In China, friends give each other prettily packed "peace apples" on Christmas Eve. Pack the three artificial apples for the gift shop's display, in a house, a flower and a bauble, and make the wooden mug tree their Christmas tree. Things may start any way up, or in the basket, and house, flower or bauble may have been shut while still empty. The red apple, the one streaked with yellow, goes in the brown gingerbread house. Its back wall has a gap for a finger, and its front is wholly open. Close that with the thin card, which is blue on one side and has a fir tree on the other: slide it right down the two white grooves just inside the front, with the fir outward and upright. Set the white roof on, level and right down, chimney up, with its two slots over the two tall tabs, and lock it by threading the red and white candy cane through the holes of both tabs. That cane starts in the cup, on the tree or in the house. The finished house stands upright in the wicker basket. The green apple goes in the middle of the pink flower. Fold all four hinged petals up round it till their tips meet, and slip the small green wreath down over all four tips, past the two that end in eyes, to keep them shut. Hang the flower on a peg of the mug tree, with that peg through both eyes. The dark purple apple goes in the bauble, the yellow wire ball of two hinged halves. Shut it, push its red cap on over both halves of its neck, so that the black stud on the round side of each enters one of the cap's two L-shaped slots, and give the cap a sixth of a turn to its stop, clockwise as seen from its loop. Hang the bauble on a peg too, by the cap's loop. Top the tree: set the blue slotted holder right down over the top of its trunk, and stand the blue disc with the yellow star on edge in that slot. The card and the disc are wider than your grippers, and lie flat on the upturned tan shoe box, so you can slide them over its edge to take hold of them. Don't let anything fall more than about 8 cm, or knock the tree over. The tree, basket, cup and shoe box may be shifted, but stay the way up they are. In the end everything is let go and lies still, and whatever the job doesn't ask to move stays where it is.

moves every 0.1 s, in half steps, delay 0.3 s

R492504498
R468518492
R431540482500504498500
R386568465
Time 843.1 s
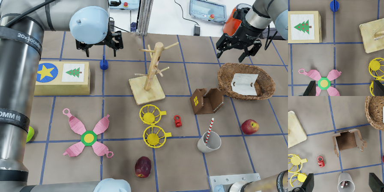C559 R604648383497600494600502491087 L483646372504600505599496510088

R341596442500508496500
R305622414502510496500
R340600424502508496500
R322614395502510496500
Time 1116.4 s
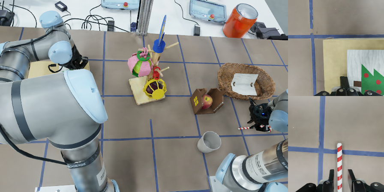C559 R672730351500600500486500599025 L450713401521598502403521490000

L500500500
hold
L508500500
L520500503
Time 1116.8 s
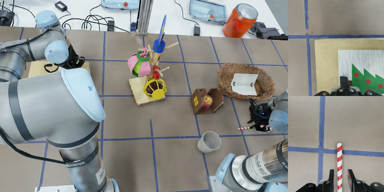C559 R672730351500600500486500599025 L446713401521598502403521490000

L518500501
L514500501
L508500500
L506500500
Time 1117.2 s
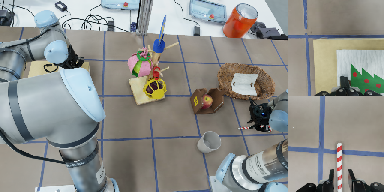C559 R672730351500600500486500599025 L448713401520598502403521489000

hold
hold
hold
hold
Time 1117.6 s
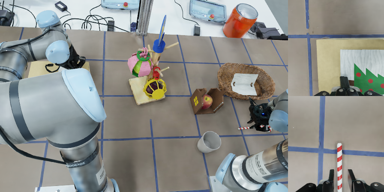C559 R672730351500600500486500599025 L449713401520598502403520489000

hold
L502494500
L504488500500500502500
L510488501499500510500
L514490501499500516500
L518490503499500522500
L518492503499500522500
L518494503499500522500
L516494503499500522500
L516494505499500520500
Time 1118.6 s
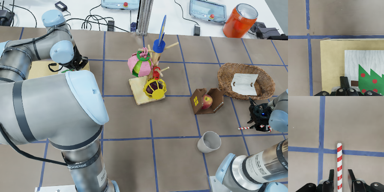C559 R672730351500600500486500599025 L451713401514599501402514489000

L514496505499500520500
L512496505499500518500
L512498505499500516500
L508498502499500512500
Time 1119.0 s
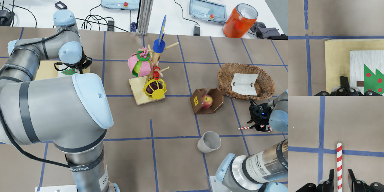C559 R672730351500600500486500599025 L453713401504600500401504489000

L506500502500500508500
L502502502
L502504502
L500504502
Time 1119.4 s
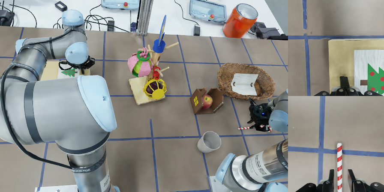C559 R672730351500600500486500599025 L454713401499600500401499489000

L500504502
hold
hold
L498500500
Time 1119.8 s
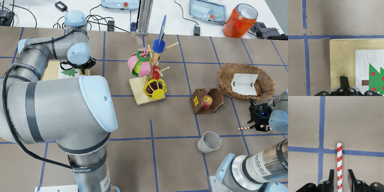C559 R672730351500600500486500599025 L455714402498600500401498489000

L494500500
L494500500
L492500500
L490498499
L488498499
L488498499
L488498499
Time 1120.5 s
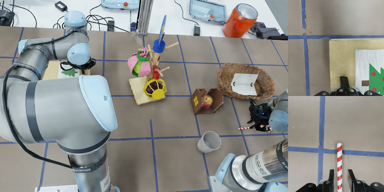C559 R672730351500600500486500599025 L454714402498600500401498489000

L492498500
L494498500
L496498500
L496498500
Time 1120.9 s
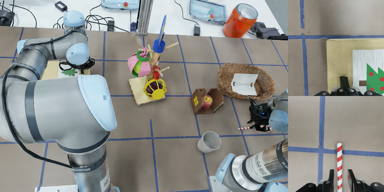C559 R672730351500600500486500599025 L453714402498600500401498489000

hold
hold
hold
hold
hold
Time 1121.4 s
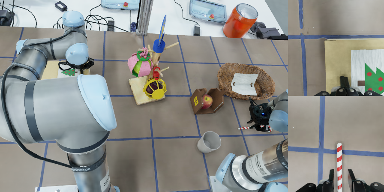C559 R672730351500600500486500599025 L453714402498600500401498489000

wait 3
L492500500
L482500499
L474502496
L468502496
L474502496
L472502496
L474502496
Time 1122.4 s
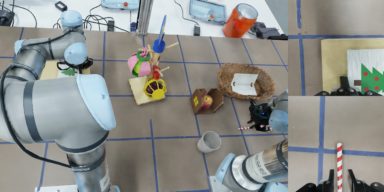C559 R672730351500600500486500599025 L450714401498600500401498489000

L474502496
L474502496
L476502499
L478502499
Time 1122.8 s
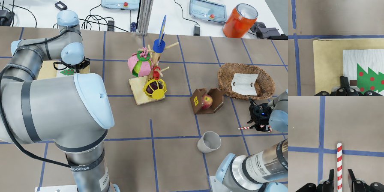C559 R672730351500600500486500599025 L447714401498600500401498489001

L480502499
L482502499
L482502499
L484502499
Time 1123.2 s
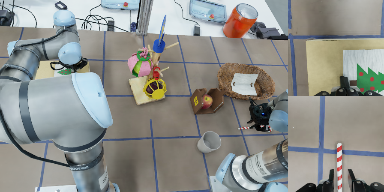C559 R672730351500600500486500599025 L445714401498600500401498489001

L484502499
L486502499
L488502499
L490502499
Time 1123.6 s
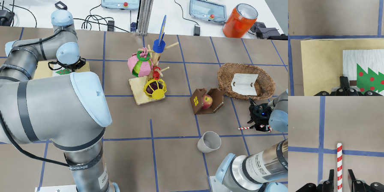C559 R672730351500600500486500599025 L443714401498600500401498489001

L490502499
L490502499
L490502499
L490502499
